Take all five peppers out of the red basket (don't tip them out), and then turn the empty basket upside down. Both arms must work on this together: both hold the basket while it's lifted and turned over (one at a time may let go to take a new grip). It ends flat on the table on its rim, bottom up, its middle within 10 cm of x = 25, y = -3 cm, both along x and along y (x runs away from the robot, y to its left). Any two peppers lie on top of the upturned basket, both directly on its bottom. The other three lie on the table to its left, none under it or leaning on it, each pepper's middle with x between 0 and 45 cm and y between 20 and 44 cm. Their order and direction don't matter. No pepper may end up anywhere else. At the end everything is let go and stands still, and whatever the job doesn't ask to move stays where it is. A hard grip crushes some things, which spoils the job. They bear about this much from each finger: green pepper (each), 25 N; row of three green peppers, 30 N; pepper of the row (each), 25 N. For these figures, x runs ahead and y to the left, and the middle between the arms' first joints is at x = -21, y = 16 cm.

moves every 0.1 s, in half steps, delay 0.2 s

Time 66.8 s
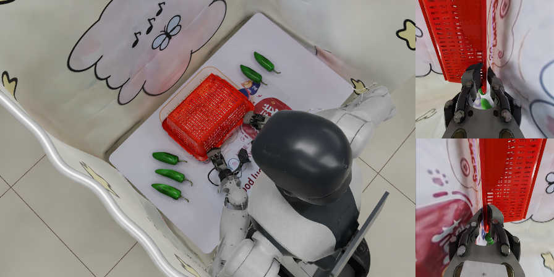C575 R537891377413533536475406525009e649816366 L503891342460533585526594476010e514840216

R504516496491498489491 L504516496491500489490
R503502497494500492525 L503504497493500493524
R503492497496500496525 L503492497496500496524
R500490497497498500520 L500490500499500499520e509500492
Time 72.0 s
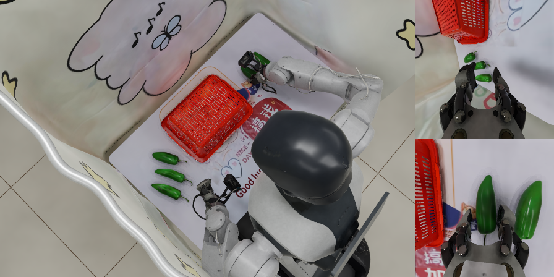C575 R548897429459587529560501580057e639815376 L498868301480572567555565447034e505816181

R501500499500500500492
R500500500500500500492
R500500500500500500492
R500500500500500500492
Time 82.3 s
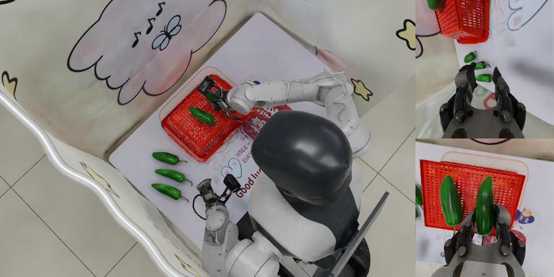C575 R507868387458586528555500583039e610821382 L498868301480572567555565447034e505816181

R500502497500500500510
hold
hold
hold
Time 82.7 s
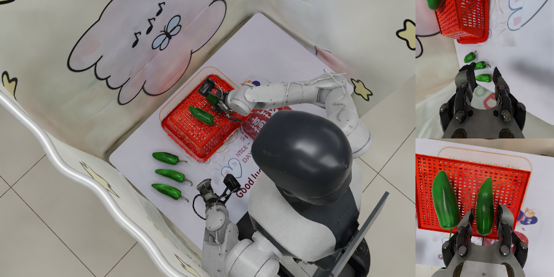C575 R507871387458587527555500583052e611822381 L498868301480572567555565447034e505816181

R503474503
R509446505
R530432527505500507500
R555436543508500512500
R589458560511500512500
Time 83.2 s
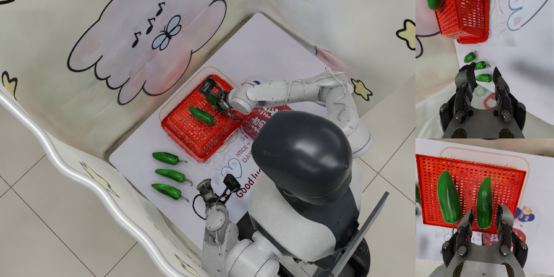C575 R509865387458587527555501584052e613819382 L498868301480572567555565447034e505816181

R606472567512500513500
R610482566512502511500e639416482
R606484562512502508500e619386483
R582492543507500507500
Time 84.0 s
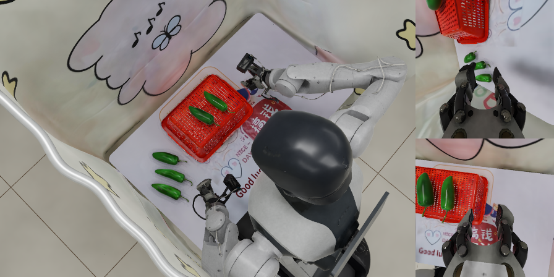C575 R537853407444574537555500583052e649791381 L498868301480572567555565447034e505816181

hold
hold
hold
hold
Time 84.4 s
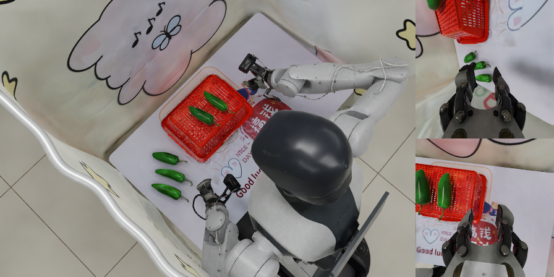C575 R538854407445575537555500583052e650791380 L498868301480572567555565447034e505816181

hold
hold
hold
hold
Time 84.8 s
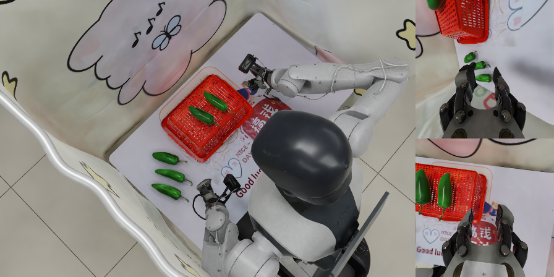C575 R538853407444575537555500583052e650791380 L498868301480572567555565447034e505816181

hold
hold
hold
hold
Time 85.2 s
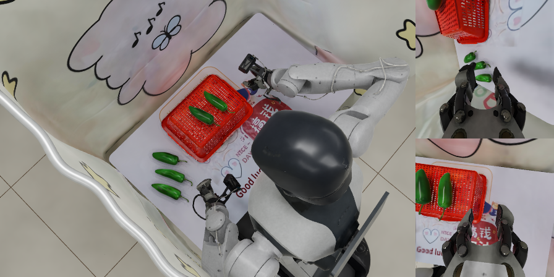C575 R538853407444575537555500583052e650791380 L498868301480572567555565447034e505816181

hold
hold
hold
hold
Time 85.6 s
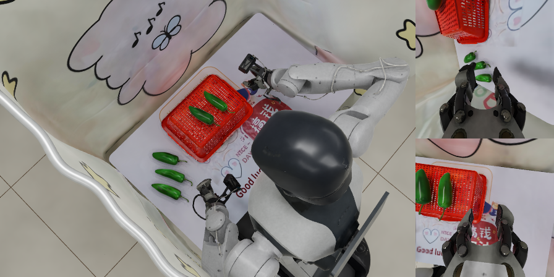C575 R538853407444575537555500583052e650791380 L498868301480572567555565447034e505816181

done
